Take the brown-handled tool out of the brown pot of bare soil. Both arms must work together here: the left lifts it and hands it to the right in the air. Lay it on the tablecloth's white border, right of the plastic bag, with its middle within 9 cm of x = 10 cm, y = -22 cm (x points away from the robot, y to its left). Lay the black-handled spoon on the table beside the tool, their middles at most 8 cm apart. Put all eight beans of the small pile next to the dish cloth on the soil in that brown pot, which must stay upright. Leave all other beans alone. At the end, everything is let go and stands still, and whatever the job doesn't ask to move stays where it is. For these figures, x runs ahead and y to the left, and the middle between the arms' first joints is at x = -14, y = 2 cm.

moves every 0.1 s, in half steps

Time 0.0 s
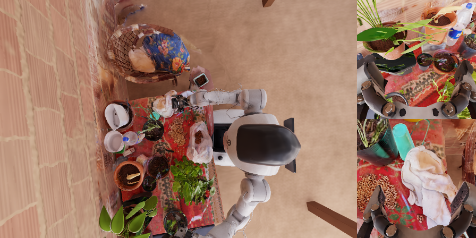C586 R483815302419558491488498599121e606808313 L477745127411528537539502592120e589779121

L503516520491506498460
L505530540485512495460
L504542554480516492460
L505546558475518491460e516480482
L504546561475520491460e513474478
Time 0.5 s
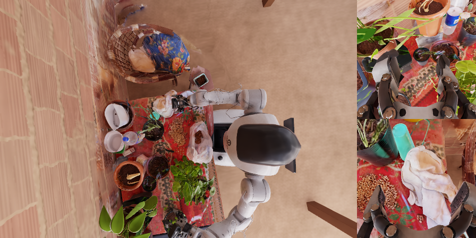C586 R483815302419558491488498599121e606808313 L478752137417536542549512587061e591778120

L501550559473520492461
L497548558473520492477
L496544561473522492490
L489540560472524492500
L487540558472524492500
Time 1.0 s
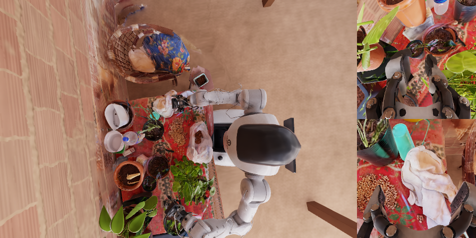C586 R483815302419558491488498599121e606808313 L477765153430555545567529568022e587771115

L482540555472522494500
L480540556470522495500
L478538556470524495500e445464494
L476536555470524495500e439470502
L473538551470524495500
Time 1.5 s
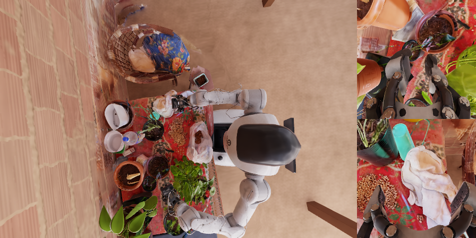C586 R483815302419558491488498599121e606808313 L471777167443571541581540543022e574763115

L471536554470524495500
L472536556472524496500
L470534558472524496500e433480528
L472538556470522497500e435472527
L473536551469522497500
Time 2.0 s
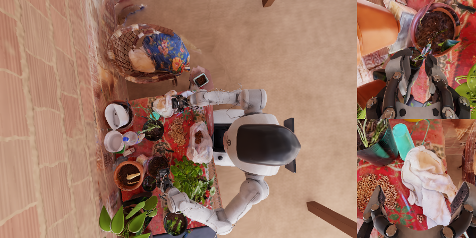C586 R483815302419558491488498599121e606808313 L464787180454583531589545513022e557761123

L476540555470522495500
L476540555470522497500
L480542554470522497500e446476541
L482542554472522496500e447458535
L483542549471520499500
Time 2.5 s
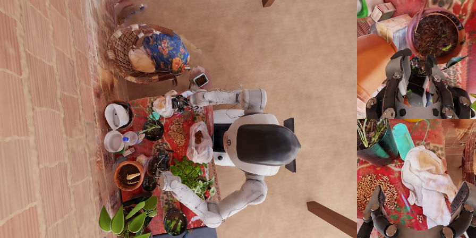C586 R483815302419558491488498599121e606808313 L459799193461591516590541484022e543757135

L485544551471520499500
L490546554472520496500e450452551
L488542546471518499500
L492522527482510500500
L498522525487508499500
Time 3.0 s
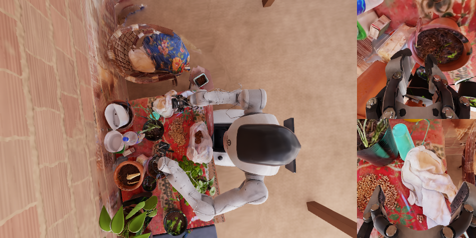C586 R483815302419558491488498599121e606808313 L457809204464593502587534464022e533750146

L496526526485508499500e478472536
L499526531485510497500e476472540
L495514515488508501500
L497512513490506500500
L499514515492504500500e487476525
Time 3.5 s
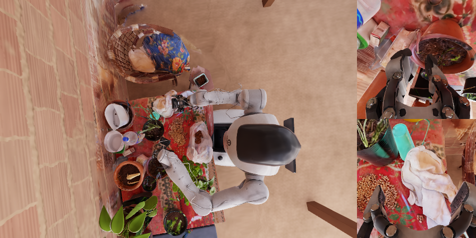C586 R483815302419558491488498599121e606808313 L457814209465594495585529456022e529747153

L499512515494504499500e487468524
L493504506492504502500
L496506507494504499500
L499508513494504499500
L498508511494502501500e491470525
